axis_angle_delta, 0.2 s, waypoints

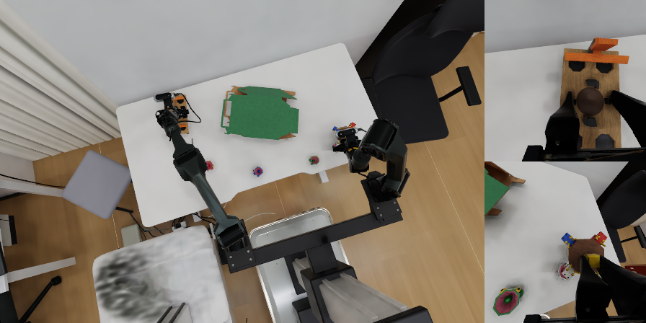R 238 -293 123, 62 -33 -71, -13 -94 32, 19. L 604 413 59, 49 -5 -87, -9 -100 0, 66. Camera 42 257 1255, 20 -6 -98, -29 -96 0

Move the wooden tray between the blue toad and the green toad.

right position: 0.0 -0.7 0.6; rotation: -0.62 -0.75 -0.23 2.3; gripper: 0.1
left position: 0.1 0.0 0.1; rotation: 0.56 -0.77 -0.32 0.2; gripper: 4.3
